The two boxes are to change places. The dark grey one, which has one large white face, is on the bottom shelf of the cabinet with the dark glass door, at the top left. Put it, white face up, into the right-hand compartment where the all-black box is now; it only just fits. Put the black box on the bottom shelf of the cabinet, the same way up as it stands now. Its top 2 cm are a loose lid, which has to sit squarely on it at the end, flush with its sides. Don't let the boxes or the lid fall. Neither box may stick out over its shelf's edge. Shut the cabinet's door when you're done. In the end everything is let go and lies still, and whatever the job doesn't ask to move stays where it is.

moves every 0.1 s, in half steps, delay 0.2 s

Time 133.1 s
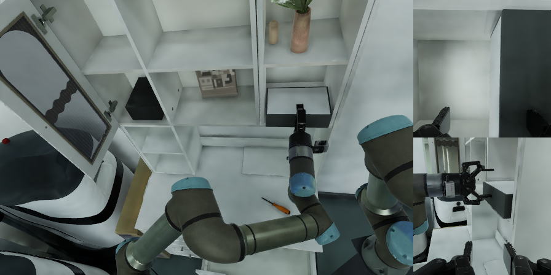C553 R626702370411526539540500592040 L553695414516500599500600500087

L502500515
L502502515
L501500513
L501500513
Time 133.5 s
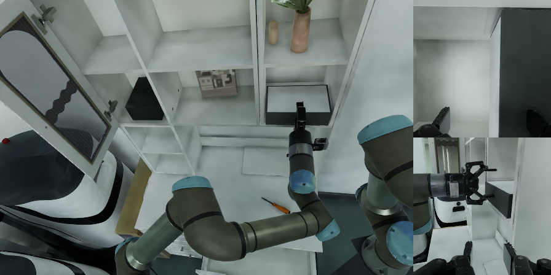C553 R626702370411526539540500592040 L554694417516500599500600500087

L501500511
L501500511
L500500508
L500500508
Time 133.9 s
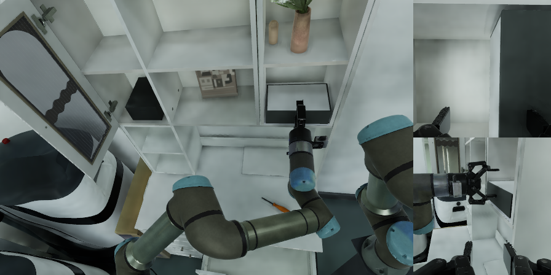C553 R626702370411526539540500592040 L554694418516500599500600500087

L500502506
L500502506
L500500506
L500500506
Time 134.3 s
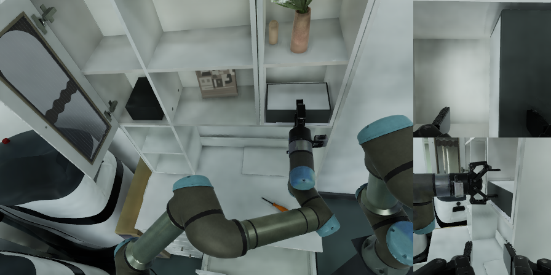C553 R626702370411526539540500592040 L554695419516500599500600500087

L500500506
L500500506
L502500509
L502500509
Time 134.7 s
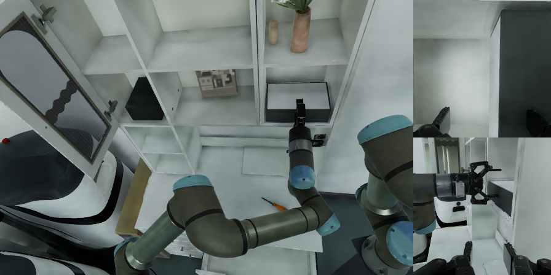C553 R626702370411526539540500592040 L554694420516500599500600500087

L500500506
L500500506
L500500506
L500500506
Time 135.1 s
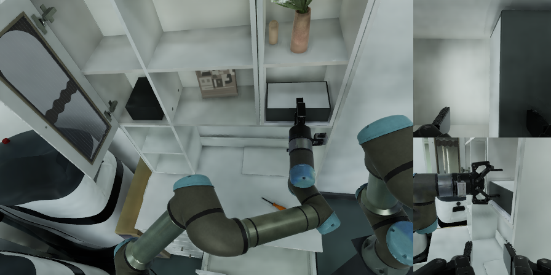C553 R626702370411526539540500592040 L555694421516500599500600500087

hold
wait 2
L499490481
L494462433500506500500
L482428374500510500500
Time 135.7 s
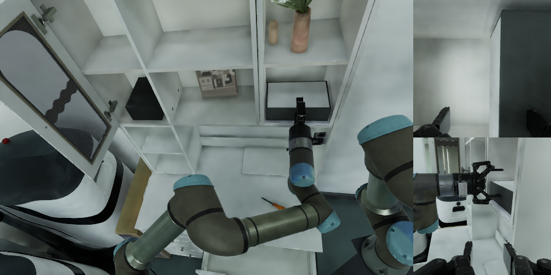C553 R626702370411526539540500592040 L555694422516500599500600500087

L468410341500514500500
L457420351500512500500
L462448396500508500500
L479476451
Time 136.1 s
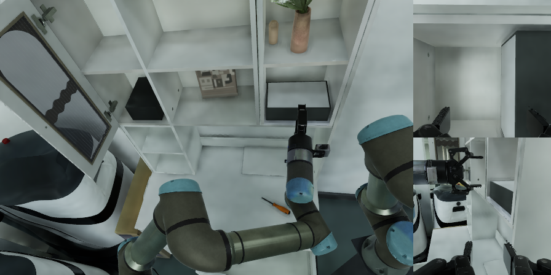C553 R626702370411526539540500592040 L550681397523500597499600500087

L493492486
hold
hold
hold
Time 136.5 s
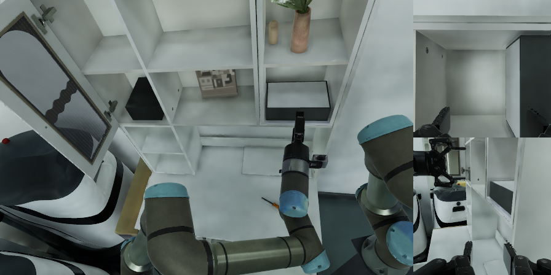C553 R626702370411526539540500592040 L547678391524500597500600500087

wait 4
L497498505
L483490518500502498500
L464476536500506498500
L439462555500508500500
L419452566500510500500
L397448573500512500500
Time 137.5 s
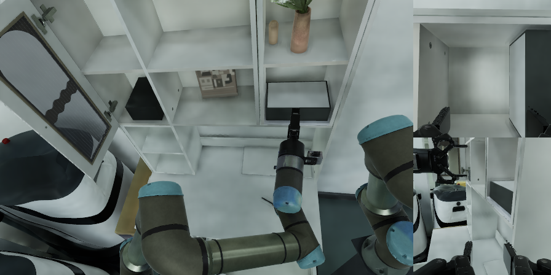C553 R626702370411526539540500592040 L542674396527500596500600500087

L379442573500514500500
L360440566500514500500
L344440554500516500500
L332446538500516500500
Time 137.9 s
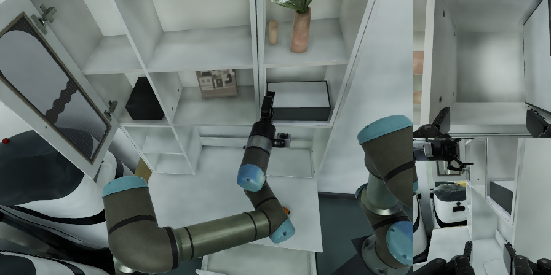C553 R626702370411526539540500592040 L520664409535500594500600500087

L322450519500518500500
L319456498500518500500
L318464477500518500500
L326474454500518500500
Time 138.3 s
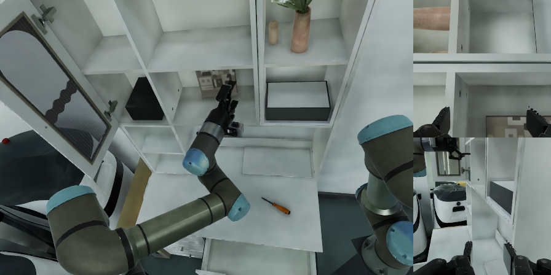C553 R626702370411526539540500592040 L488654413546500589500600500087

L335482436500518500500
L347490418500518500500
L362498408500516500500
L380506402500516500500
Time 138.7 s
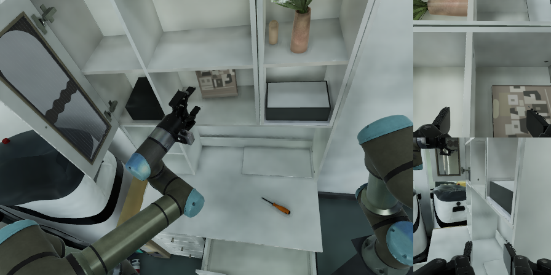C553 R626702370411526539540500592040 L457650402556500583500600500087

L397510400500514500500
L415514404500514500500
L433514413498512500500
L450516428498510500500
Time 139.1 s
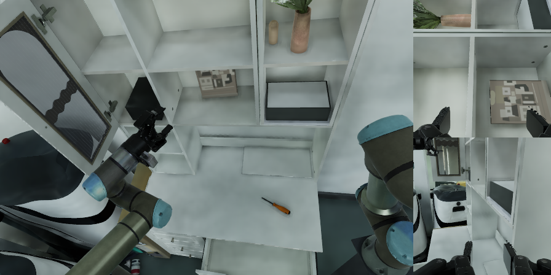C553 R626702370411526539540500592040 L437652384564499577500600501087

L466512446
L479510468
L491504487
L497502497
